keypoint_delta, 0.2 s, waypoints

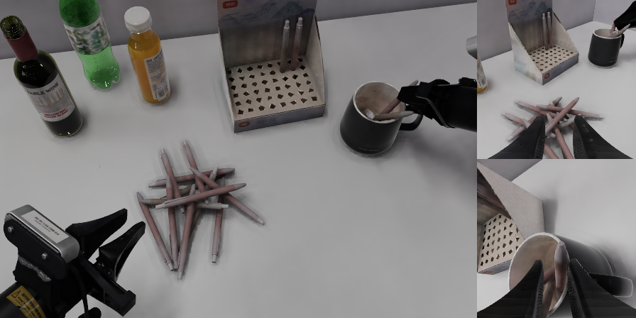R 263 582 443, -52 57 64, 78 62 9, 18. L -132 530 213, 56 31 76, 81 0 -59, 21. Camera 697, 0 87 50, 100 0 0

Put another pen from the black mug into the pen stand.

R494509509508505503502498501 L500500500497500502504500497
